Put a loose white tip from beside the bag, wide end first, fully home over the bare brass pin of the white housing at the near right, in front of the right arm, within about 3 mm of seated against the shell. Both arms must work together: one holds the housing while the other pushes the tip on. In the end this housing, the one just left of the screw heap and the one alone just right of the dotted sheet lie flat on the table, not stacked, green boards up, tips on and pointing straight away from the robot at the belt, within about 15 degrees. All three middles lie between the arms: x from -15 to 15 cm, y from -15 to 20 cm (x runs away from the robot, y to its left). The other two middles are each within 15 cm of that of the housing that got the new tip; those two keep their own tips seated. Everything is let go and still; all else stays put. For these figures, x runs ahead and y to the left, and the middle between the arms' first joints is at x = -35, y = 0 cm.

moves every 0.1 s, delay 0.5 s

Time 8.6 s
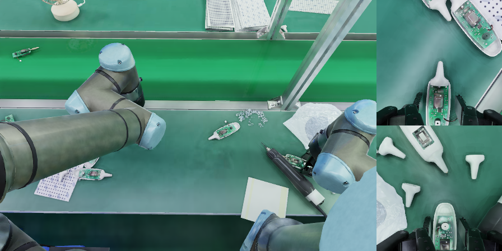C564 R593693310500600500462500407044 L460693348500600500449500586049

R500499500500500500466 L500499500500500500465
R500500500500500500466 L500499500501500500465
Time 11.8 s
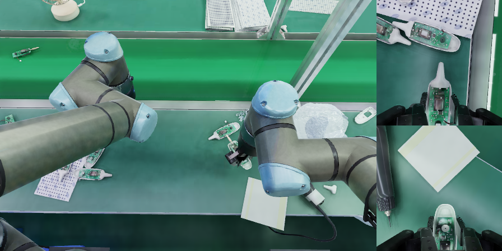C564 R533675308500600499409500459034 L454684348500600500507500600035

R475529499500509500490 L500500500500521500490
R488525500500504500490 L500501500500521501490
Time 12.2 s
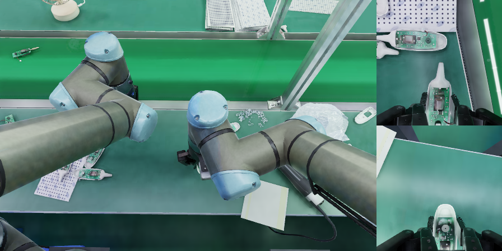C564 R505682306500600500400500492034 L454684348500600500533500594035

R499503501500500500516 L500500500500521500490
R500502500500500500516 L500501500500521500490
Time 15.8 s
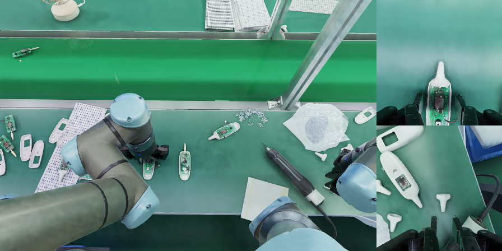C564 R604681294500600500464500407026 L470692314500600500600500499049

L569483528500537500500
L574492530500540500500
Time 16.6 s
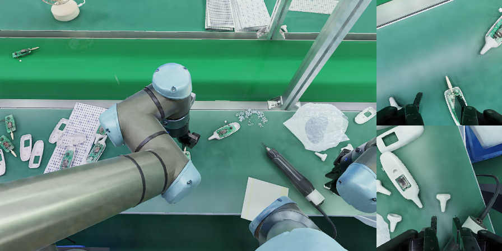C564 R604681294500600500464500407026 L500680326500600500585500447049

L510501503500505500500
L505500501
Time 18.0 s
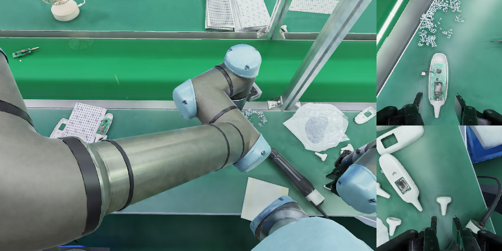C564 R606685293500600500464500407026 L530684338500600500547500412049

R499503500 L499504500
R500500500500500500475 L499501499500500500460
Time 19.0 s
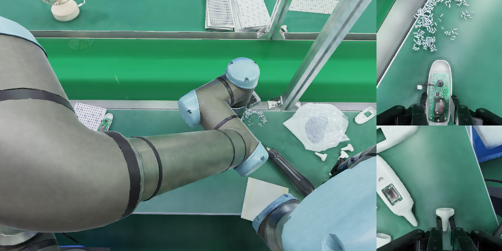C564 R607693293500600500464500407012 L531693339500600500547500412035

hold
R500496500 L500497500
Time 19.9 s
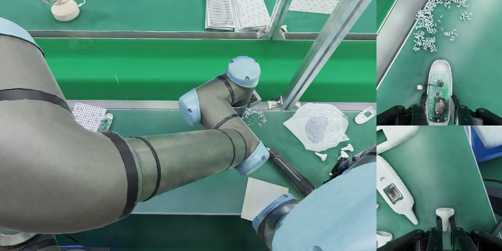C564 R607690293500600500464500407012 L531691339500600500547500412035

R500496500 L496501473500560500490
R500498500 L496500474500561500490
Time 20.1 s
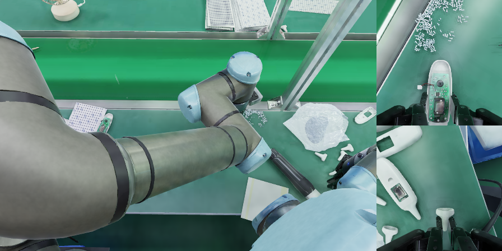C564 R607683293500600500464500407012 L531686339500600500542500409035

L496501473500562500490
L496500473500561500490
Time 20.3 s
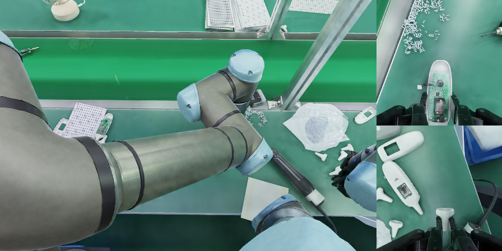C564 R607677293500600500464500407012 L531684335500600500518500402035

L497503473500561500490
L497506473500560500490
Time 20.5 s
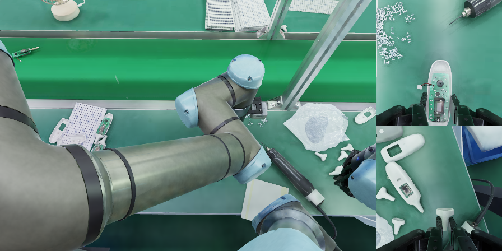C564 R607676293500600500464500407012 L530684331500600500480500402035

L497513478500551500490
L497516481500542500490
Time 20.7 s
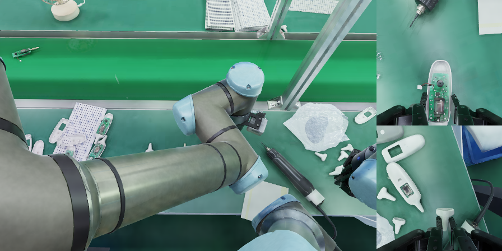C564 R607676293500600500464500407012 L529684325500600500435500424035

L498518490500524500490
R500500501 L499518494500512500490
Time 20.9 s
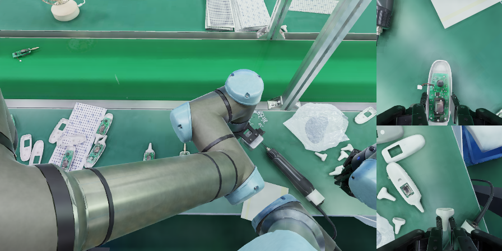C564 R607676293500600500464500407012 L529684321500600500416500445035

R496500502500501500490 L499514498
R492500504500503500490 L499509498
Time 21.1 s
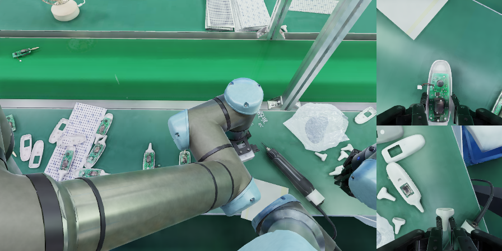C564 R607676293500600500464500407012 L528686316500600500402500479035

R482499507500506500490 L499505499499501501515
R475500510500508501490 L499504500499500501515
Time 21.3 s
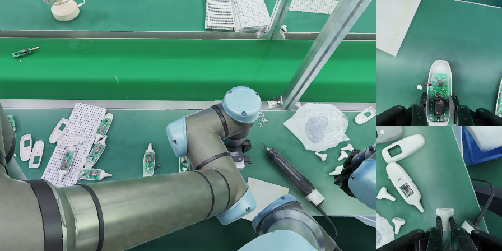C564 R607676293500600500464500407012 L528689314500600500400500499035

R463500515500511501490 L499502500500500501515
R457500518500514501490 L499500500500500500509
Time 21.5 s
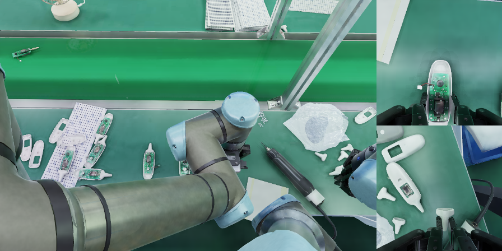C564 R607676293500600500464500407012 L528691314500600500400500500035

R448499522501516500490 L499492500
R445499523501518501490 L499483500
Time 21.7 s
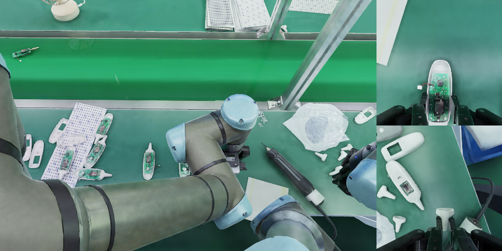C564 R605676294500600500461500408012 L528692313500600500400500501035

R442500524501518501490 L489475500506500500500
R443500524500519501490 L480472499513500500500
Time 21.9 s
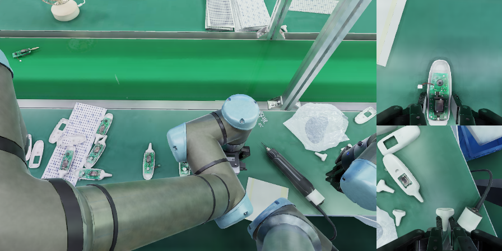C564 R599676296499600500455500411012 L528692313500600500400500501050

R442500524500518501490 L464479496522500500500
R442500524500519501490 L457487495526500500500
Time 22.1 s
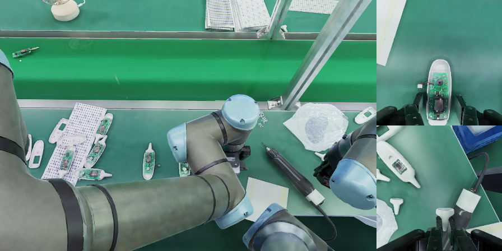C564 R589676300499600500446500416012 L528692313500600500400500501049

R442500524501519501490 L451497495529500499500
R442500525501519500490 L452500496530500499500
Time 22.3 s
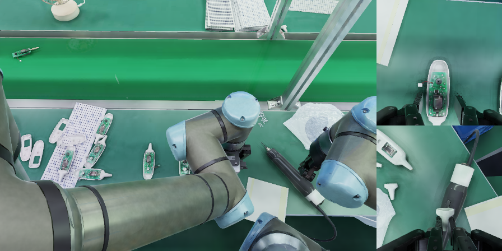C564 R576676306499600501434500425012 L526686313500600504400500501049

R442500524501518500490 L458504496526500500500
R442500524501518500490 L465504496521500500500
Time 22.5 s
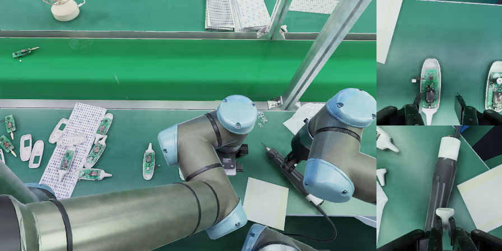C564 R568676309498600501428500431012 L522682313500599514400499501049

R442500524501519500490 L480504498511500500500
R442500524501519500490 L491502499505500500500
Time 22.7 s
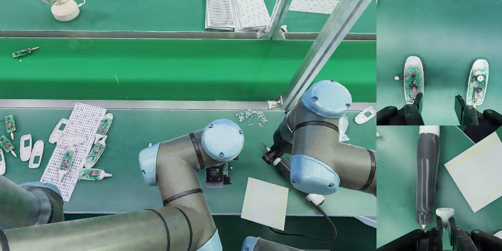C564 R557676313498600502420499440012 L513681312500595532400500501049

R442500524500519500490
R443500524500518501490
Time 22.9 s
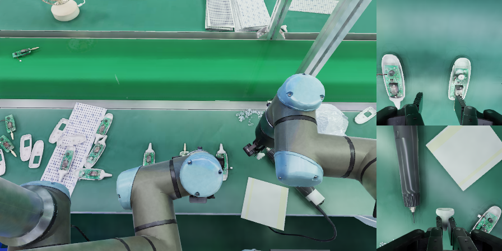C564 R547676318498600503413500450012 L504682311500587549400500501049

R446504523500517500490
R449508521501516500490
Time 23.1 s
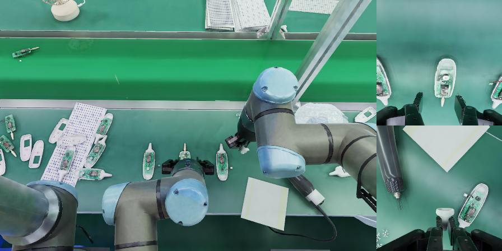C564 R536676322498600504408500461012 L499683311500582557400500501049

R457517517501514500490
R464523514501512500490
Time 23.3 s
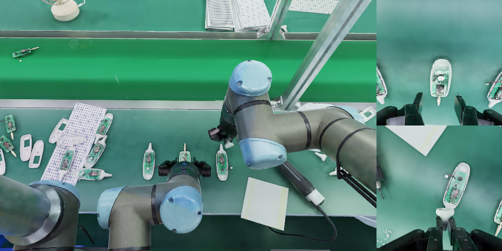C564 R525676327499600505404500472012 L499683311500582557400500501049

R477528509500508500490
R484528507500505500490
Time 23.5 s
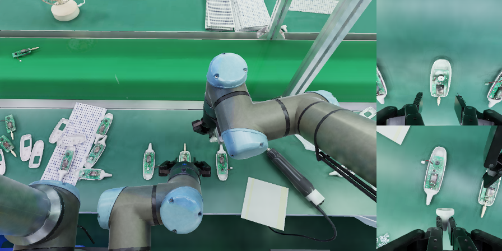C564 R515676331499600505401499483012 L499683311500582557400500501049

R493522504
R495516502
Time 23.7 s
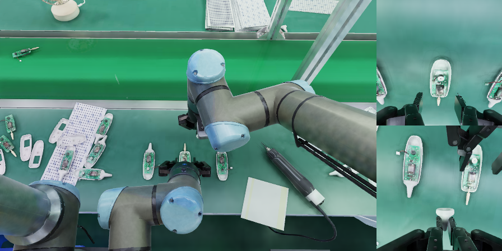C564 R505679335499600506400500495012 L499683311500582557400499501049

R498508500
R499504499
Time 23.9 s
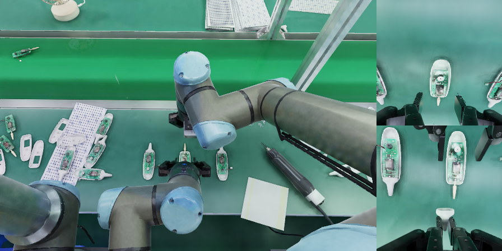C564 R501683337500600506400500499012 L499683311500582557400499501049

hold
hold
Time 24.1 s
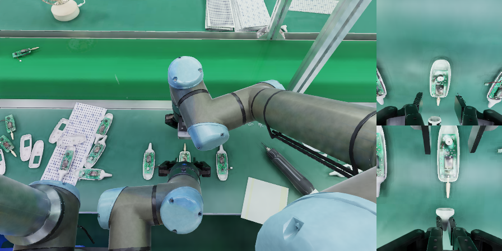C564 R500688338500600506400500501012 L499683311500582557400499501049

hold
hold
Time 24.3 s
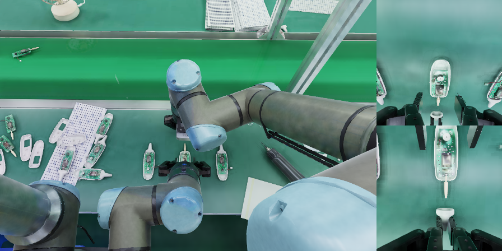C564 R499689338500600506400500501012 L499683311500582557400499501049

L500502500
L500503501
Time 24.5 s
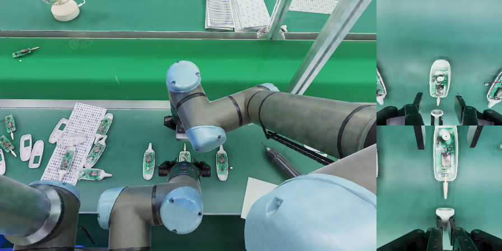C564 R499690338500600506400500501012 L499683311500582557400499501049

R499501499 L499509501
R499502498 L499514502
R499503497500499500490 L499519503
R499503497 L499520503500499499500
R499502498 L499516503
R499502499500499500490 L500511502
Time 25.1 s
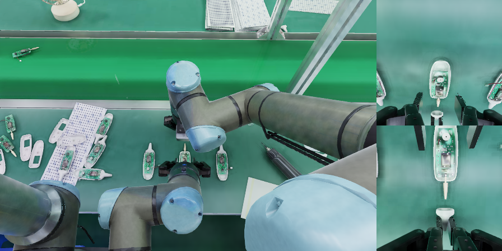C564 R499690338500600506400500501012 L499684311500582557400499501049

R500502500 L500504501
R500502500
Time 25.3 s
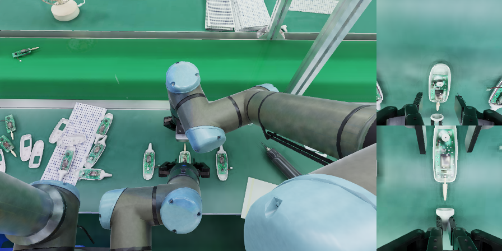C564 R499690337500600506400500501012 L499687311500582557400499501049

L500499500500500500460
L501499500500500500460
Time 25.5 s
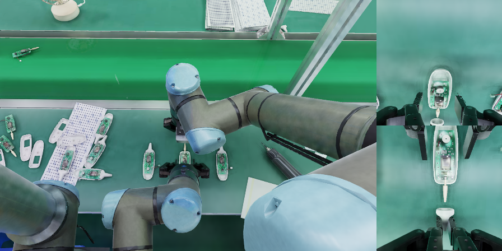C564 R499691336500600506400500500012 L499691312500582557400500500049

L501499500500500500460
L501499500500500500465
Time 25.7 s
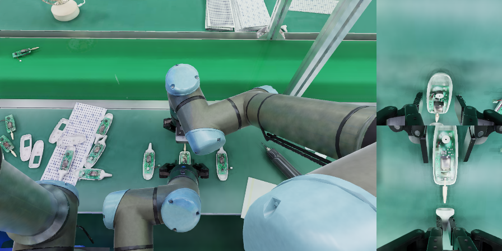C564 R499691336500600506400500500012 L499692312500582557400500500049

L501499500500500500465
L501499500500500500465
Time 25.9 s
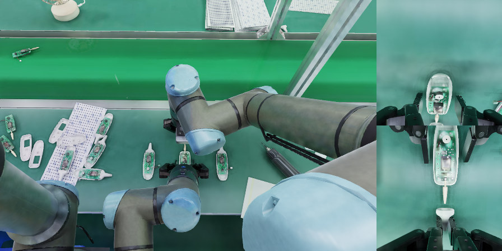C564 R499691336500600506400500500012 L498692312500582557400500500048

hold
hold
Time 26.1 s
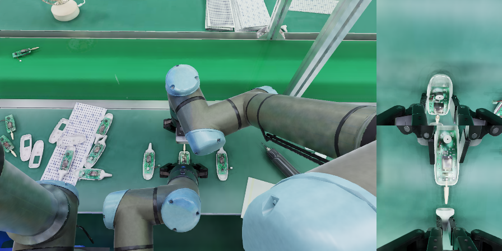C564 R499691336500600506400500499012 L498692312500582557400500500035

hold
R500500499
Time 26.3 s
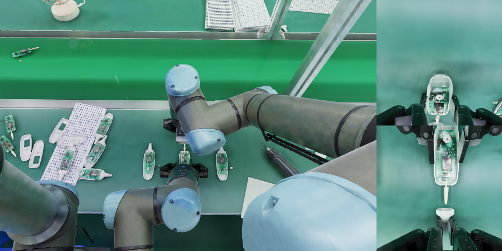C564 R499691336500600506400500499012 L498692312500582557400500500035

R500500498
R500500493500499499490
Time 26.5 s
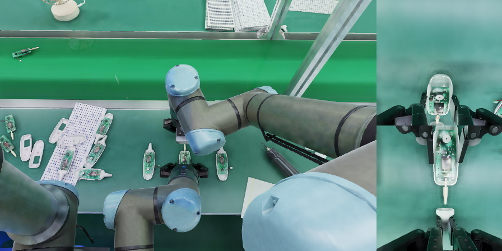C564 R499691336500600506400500499012 L499692312500582557400500500035

R499499489
R499499484
R500499482
R500498483
R500498485
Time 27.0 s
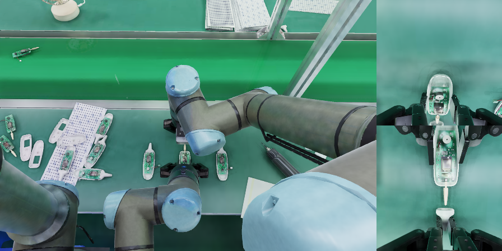C564 R499692335500600506400500499012 L499692312500582557400500500035

R499498489
R500499491
